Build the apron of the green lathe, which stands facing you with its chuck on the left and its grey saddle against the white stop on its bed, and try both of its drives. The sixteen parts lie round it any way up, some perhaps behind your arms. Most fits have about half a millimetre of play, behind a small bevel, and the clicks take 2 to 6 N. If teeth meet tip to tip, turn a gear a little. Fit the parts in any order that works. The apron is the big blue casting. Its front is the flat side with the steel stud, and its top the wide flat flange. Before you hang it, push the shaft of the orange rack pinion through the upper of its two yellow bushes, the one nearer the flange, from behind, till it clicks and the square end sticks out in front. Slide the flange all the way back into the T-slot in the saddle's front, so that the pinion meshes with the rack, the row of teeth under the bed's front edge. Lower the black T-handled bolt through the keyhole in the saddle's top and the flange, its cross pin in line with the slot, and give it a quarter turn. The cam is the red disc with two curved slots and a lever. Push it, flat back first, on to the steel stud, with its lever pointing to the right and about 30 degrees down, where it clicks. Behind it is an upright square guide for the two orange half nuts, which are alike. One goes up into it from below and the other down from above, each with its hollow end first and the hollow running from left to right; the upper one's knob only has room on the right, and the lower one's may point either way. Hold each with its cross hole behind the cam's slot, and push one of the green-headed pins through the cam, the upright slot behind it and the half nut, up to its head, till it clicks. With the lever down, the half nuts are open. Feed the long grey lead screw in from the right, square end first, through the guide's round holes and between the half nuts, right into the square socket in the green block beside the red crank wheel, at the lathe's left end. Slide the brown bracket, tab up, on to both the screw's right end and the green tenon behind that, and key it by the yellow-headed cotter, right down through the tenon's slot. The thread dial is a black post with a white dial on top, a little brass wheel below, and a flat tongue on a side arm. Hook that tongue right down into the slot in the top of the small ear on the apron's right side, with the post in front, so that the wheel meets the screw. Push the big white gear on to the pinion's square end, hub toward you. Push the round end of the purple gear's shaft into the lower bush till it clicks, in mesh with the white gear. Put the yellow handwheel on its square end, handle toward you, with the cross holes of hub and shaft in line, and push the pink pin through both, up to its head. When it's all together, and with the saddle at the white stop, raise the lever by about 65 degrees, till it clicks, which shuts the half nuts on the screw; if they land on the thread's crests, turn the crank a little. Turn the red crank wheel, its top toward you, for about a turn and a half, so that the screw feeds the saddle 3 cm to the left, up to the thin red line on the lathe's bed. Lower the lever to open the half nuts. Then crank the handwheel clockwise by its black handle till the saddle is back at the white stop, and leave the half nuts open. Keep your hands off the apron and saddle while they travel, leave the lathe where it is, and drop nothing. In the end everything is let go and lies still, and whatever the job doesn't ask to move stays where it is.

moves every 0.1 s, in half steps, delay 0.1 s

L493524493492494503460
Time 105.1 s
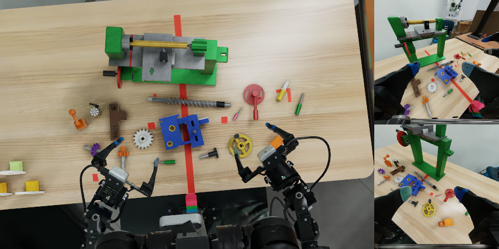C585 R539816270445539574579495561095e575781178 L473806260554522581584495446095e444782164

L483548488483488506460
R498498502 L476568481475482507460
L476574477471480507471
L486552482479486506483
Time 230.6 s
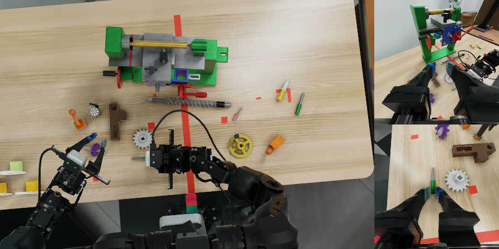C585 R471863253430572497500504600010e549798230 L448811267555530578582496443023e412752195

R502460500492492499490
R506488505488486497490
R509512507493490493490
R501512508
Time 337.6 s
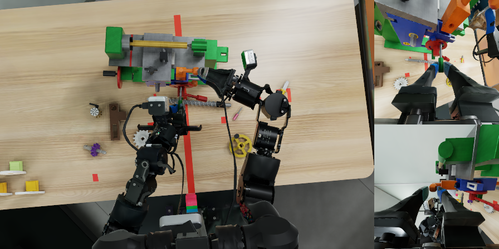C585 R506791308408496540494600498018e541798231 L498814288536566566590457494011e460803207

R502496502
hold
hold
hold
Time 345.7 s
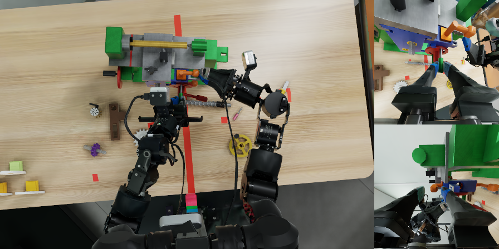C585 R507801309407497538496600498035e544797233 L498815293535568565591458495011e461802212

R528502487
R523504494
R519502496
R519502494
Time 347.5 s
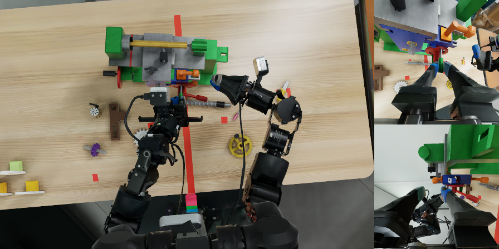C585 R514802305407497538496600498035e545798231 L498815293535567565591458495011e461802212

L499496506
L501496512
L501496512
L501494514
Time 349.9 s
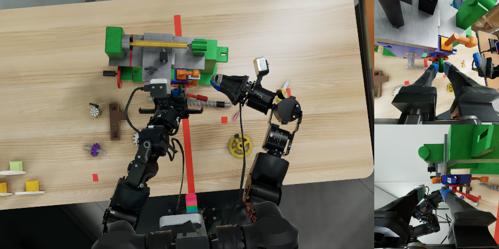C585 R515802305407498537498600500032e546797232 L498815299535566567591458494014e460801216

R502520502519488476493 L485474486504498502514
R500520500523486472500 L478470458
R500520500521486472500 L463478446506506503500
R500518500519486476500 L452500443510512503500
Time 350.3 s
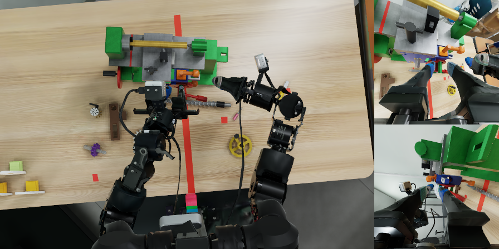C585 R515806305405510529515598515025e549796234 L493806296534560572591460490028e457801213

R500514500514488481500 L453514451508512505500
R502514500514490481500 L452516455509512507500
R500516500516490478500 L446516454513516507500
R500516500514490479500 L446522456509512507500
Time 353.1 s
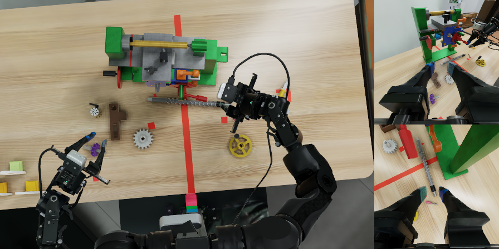C585 R523842296444580520535501594025e575784236 L448810267554529579583496444028e423771177

R512540483509488489500e511484509 Le480474514
R516536484505490486500
R509522495507492491500
R506518497507494493500
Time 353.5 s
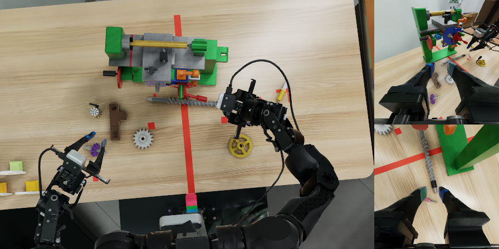C585 R526850293449583521527492596025e576782237 L448810268554529579583497444028e421769179

R507518493505494494500
R503516494503494494500e503490510 Le489484511
R505518492503494494500e501490510 Le489484511
R509516495505494492500
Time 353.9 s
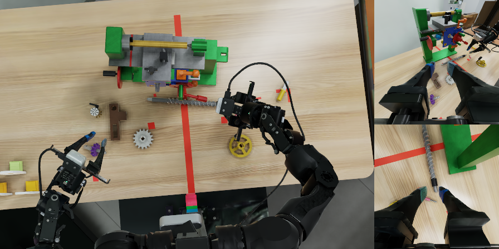C585 R526853291451584521523489597025e576782237 L448810268554529579583497444028e420767179

R510512499505496494500
R504508498
R502504498
hold
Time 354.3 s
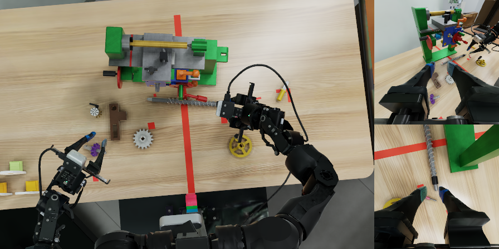C585 R527854291452585522521487597025e576781237 L448810268554529579583496444028e420767180

hold
hold
hold
R493514509
R486526515
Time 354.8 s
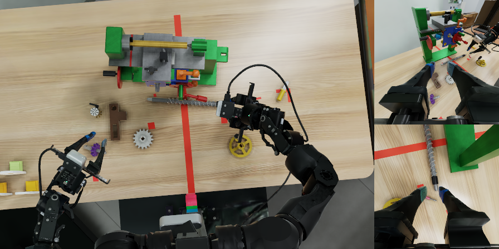C585 R527855291453585522521486597025e575781238 L448810268554529579583496444028e419767180

R482528516
R489514511
R493512507
R489514507
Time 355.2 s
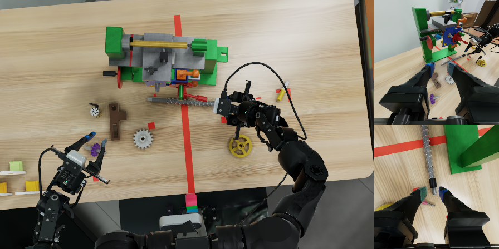C585 R526859294453585523522486597025e570784240 L448810268554528579583496444028e419767180

R485516505
R489512505
R491510507
R489510507
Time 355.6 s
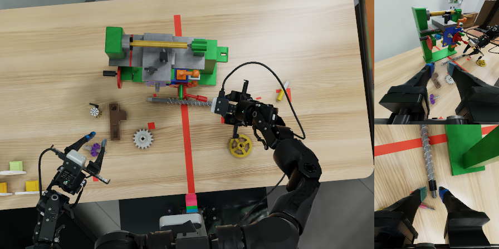C585 R524862295453585522521487597025e567785241 L448810268554528579583496444028e419767180

R487512507
R492508503500500500475
R496502502500500500475
R498500502502500500480
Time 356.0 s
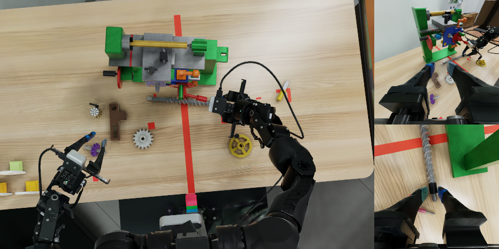C585 R523864295453585522521487597021e565785242 L448810268554528579583496444028e419767180

R498498502502500500480
R498500502500500500480
R496498500
hold
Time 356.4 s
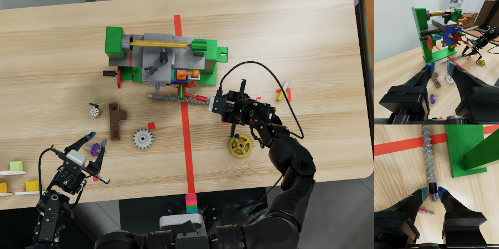C585 R523864296453585523522486597020e565785242 L448810268554528579583496444028e419767180

hold
hold
R506474483502500500490
R513448467
R528432463517496508490
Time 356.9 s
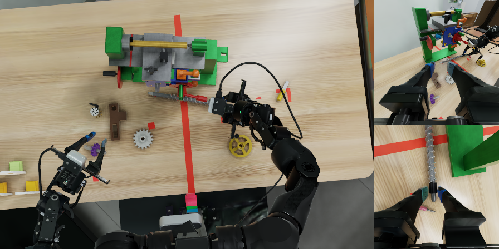C585 R525859292455586523521485597019e571783239 L448810268554529579583496444028e419767180

R536430465533492513490
R544436462537492514490
R544438462535492512490
R542438464535492512490
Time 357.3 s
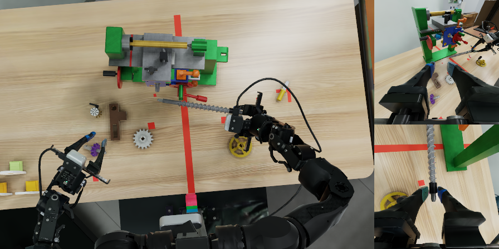C585 R533847286447575540519464592019e586775228 L448810268554529579583496444028e419767180

R544438466535492512490
R546440466535492512490
R548440467535494512490
R548442465535494512490
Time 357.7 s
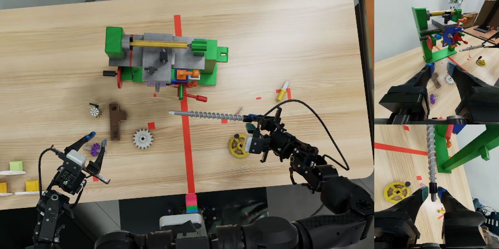C585 R542834280439558554518444581019e594765220 L448810268554529579583496444028e419767180

R548442465535492510490
R550444467535492508490
R552446467535494508490
R550454481536498504490
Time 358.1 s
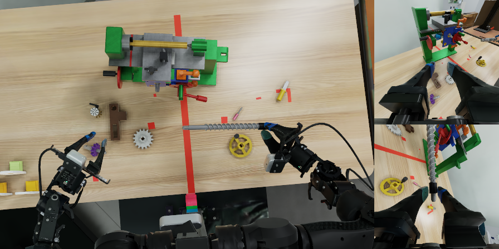C585 R550823274432539562519428567019e597758216 L448810268554529579583496444028e419767180

R547464493536500500490
R534478522537506496490
R528490545535510492490
R514498564535514490490e487558493
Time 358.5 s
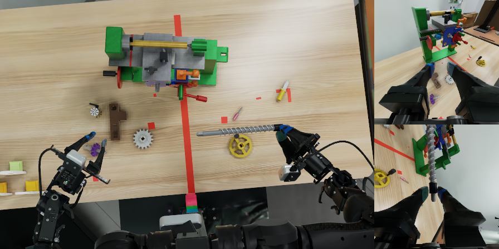C585 R558818274433524571519414547019e597758214 L448810268554528579583496444028e419767180

R510502575535516488490e481568494
R514504580535520490490
R513510574533518487490
R511498551523514492490
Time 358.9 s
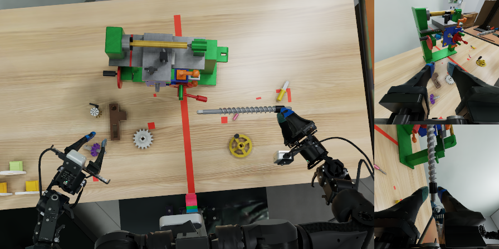C585 R559820289443511581513403522019e592771215 L448810268554528579583496444028e419767180

R509498545519512494490
R507500547521510492490e465552504
R507500551522514496490
R513496533514512497490
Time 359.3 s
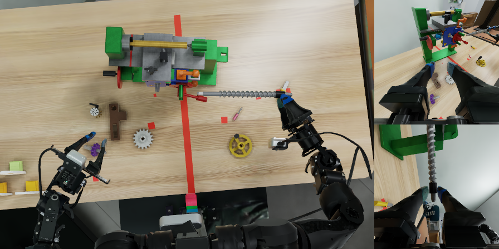C585 R560821298449503586510401509019e587780216 L448810268554528579583496444028e419767180

R504494524510510499490
R494494523510508501490
R490494523508510505490
R492494519508508503490
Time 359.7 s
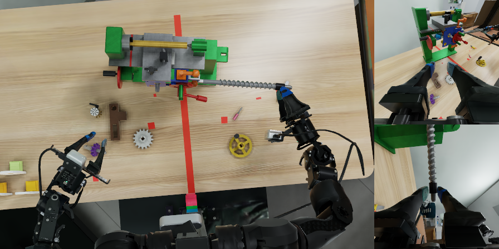C585 R559822301453499588509401504019e583785217 L448810268554528579583496444028e419767180

R499492514506506501490e481520494
R493492507
R496492504
R488492503
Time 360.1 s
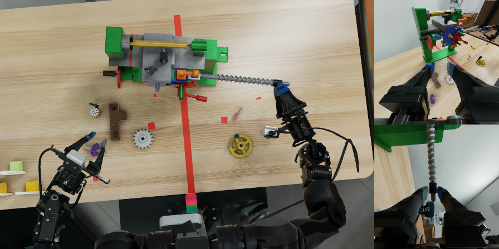C585 R558822303455498590509400502019e580788217 L448810268554528579583496444028e419767180

R484492502504498504490e485514492
R490494501e485514492
R496494502
R500490502
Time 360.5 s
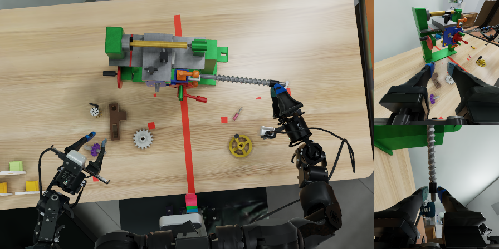C585 R556822303455498589510401503019e578789215 L448810268554528579583496444028e419767180

R500490502
R500490502
R500490504
R500490504
R500492502
R500492502
R500494502
R500494502
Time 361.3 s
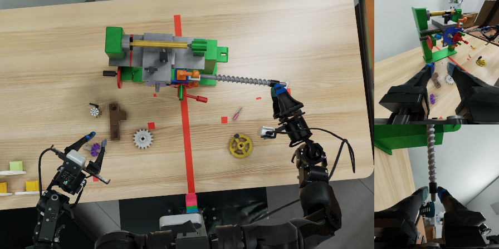C585 R556822303455497589510401502019e578790215 L448810268554528579583496444028e419767180

R500496502
R500496502
R500496502
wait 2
R502496502500498496490
R504494504499494490490
R502494504499492490490
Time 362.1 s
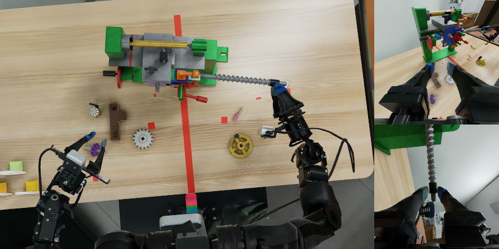C585 R556820304454497589509400501019e578790216 L448810268554528579583496444028e419767180

R502498500499492490490e498502500
R498504498499494494490e491508493
R498510496
R495516493
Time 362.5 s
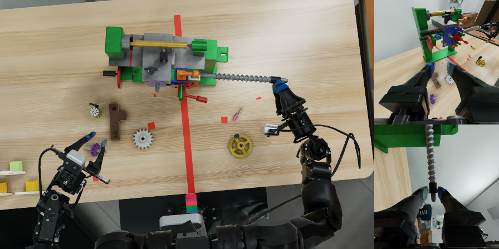C585 R556818305451497587505400499019e578790216 L448810268554528579583496444028e419767180

R491516493494500499490
R487516493494500497490
R483516492494498497490e487512487
R483520492492498495490e483514486
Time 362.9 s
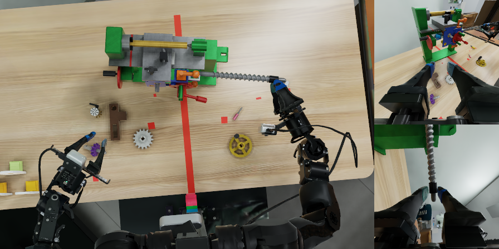C585 R554817306451495587507400497019e577791215 L448810268554528579583496444028e419767180

R485522492492498497490
R487522491492498497490
R483522490492496497490
R500500500500500500490
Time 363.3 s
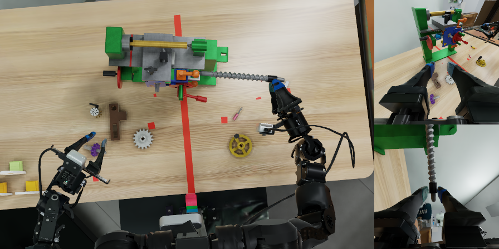C585 R554818305454495588507400498019e575792214 L448810268554528579583496444028e419767180

hold
R496506498
R497518494492500497490
R497520494492498497490
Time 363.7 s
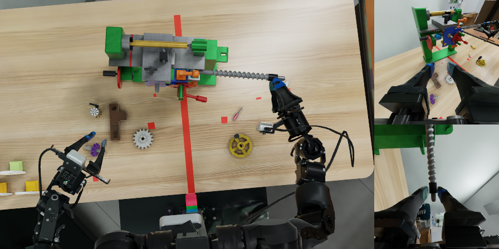C585 R554815306454492588509401495019e575792214 L448810268554528579583496444028e419767180

R497522494492498495490
R497522494492498495490
R496518496494498497490
R498514496
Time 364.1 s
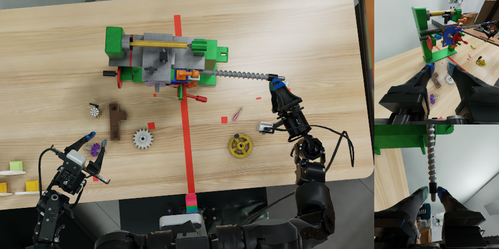C585 R554816306454493588508400496019e575792214 L448810268554528579583496444028e419767180

R498510496
R498506498
hold
hold
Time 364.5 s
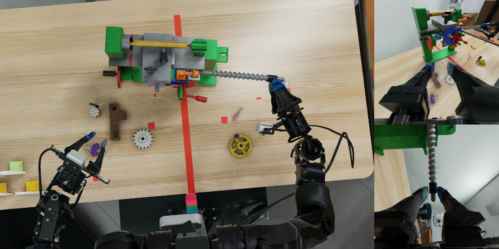C585 R554817306454494588508400498019e575792214 L448810268554528579583496444028e419767180

R506502501
R512500501500502498490
R514496501
R514502501
R510506499502502498490e486510497
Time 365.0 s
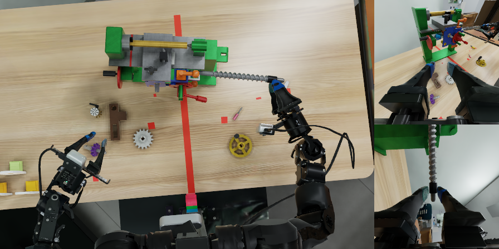C585 R554818305453495588507400498018e574793214 L448810268554528579583496444028e419767180

R510508499500504496490e482512496
R512506499500506500490
R514504501502506500490
R512506501502504498490
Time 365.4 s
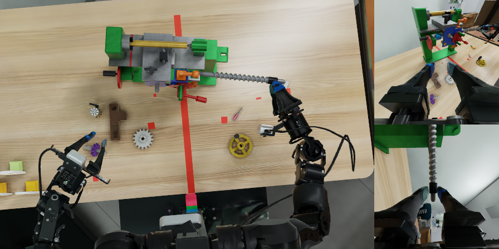C585 R554820305453496588505400498018e573794214 L448810268554528579583496444028e419767180

R510506501500504496490
R508502503
R508498501502502498490e488508499
R508496501e486508499
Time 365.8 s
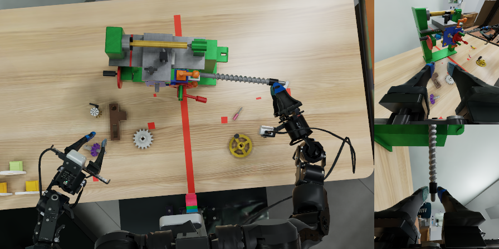C585 R554822304452499588501400499018e572794214 L448810268554528579583496444028e419767180

R512496501502502502490
R510498501
R508498501502500500490
R508492505502498500490
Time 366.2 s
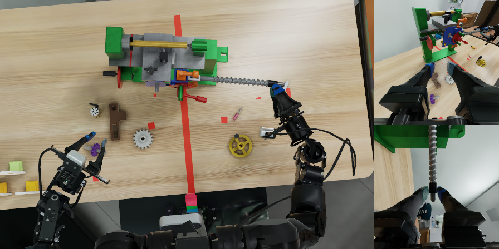C585 R555823303451499587501400499018e571795214 L448810268554528579583496444028e419767180

R508492505
R510494505502500500490e489504509
R512494505e489504507
R513492507
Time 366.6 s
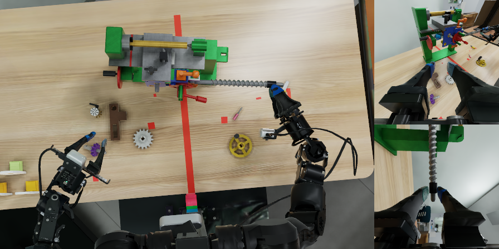C585 R555823303449499586501400499018e570795215 L448810268554528579583496444028e419767180

R510492505
R504496502
R504496502
hold
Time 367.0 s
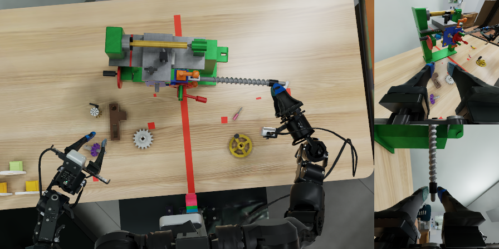C585 R555822304450498587502400499018e569795215 L448810268554528579583496444028e419767180

hold
hold
hold
hold
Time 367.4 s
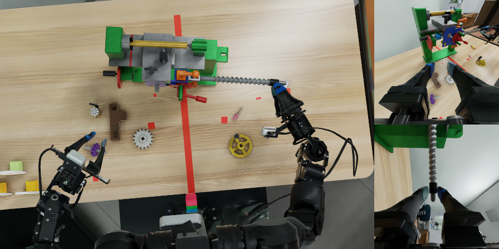C585 R556822304450498587501400498018e570795215 L448810268554528579583496444028e419767180

R498496498500498498490
R496490498500496496490
R492492497
R494496499
R490500499
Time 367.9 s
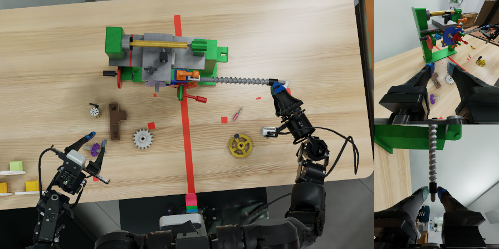C585 R555820304449498586500400497018e570795215 L448810268554528579583496444028e419767180

R488502499
R484500498e483510494
R480502498e481512494
R488498499
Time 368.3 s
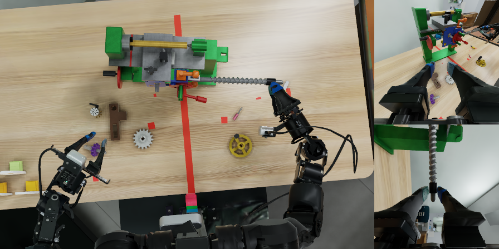C585 R552821304448499586499400498018e568796214 L448810268554528579583496444028e419767180

R490498499
R486498501
R484498500
R484500498
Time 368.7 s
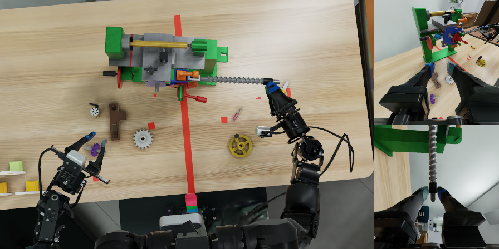C585 R551820304449498586499400497018e567797213 L448810268554528579583496444028e419767180

R482502498
R482502498
R482502498e480508496
R482500498e480508496
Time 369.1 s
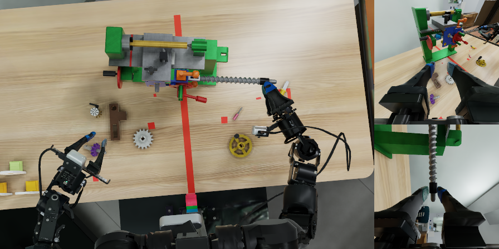C585 R548821304448499586499400498018e566798213 L448810268554528579583496444028e419767180

R486498501
R486498501
R484500500
R484500498
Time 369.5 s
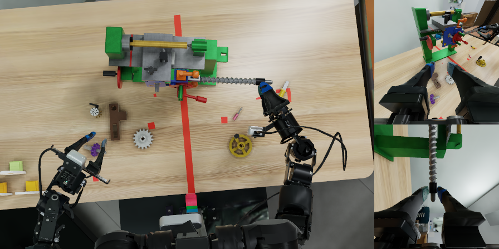C585 R546821304449498586499400498018e564798212 L448810268554528579583496444028e419767180

R484500498494500501490
R482500500486500501490
R482498498490498501490
R482496498492498501490
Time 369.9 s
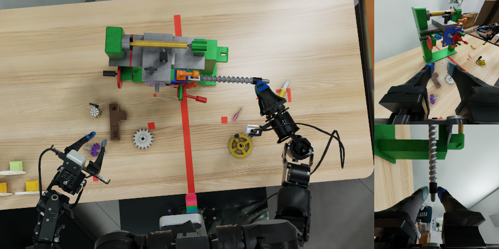C585 R544821304449503586500400504018e563799211 L448810268554528579583496444028e419767180

R484500498488500501490
R482498498488498501490
R482498498488498501490
R482498498486498501490
